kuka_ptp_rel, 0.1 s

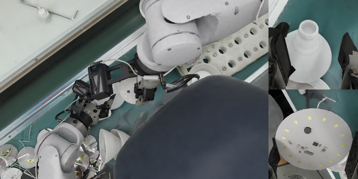R joints 31 -47 -3 -122 31 18 75, 273 -47 391, -4 33 -94, 87 -45 -20, 77. L joints 79 -61 -60 -105 55 -33 -34, 355 15 148, 29 -82 -50, -91 -40 14, 50. Camera 190 25 1049, 13 -10 -99, -62 -78 0

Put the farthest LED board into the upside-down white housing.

R: PTP_REL {A1 2.13, A2 -0.75, A3 -1.58, A4 0.29, A5 0.73, A6 -1.28, A7 -0.22}
R: GRIP(66.1)
L: PTP_REL {A1 0.47, A2 -0.30, A3 -0.16, A4 -0.33, A5 3.08, A6 -0.24, A7 0.70}
L: GRIP(50.0)
